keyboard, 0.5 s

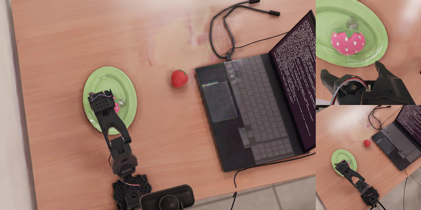R -154 1355 484, 0 100 -2, 52 -2 -86, 84. Camera 1423, 0 93 36, 100 0 0

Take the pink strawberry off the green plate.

> a7 f1 w11 k1 q7 z15
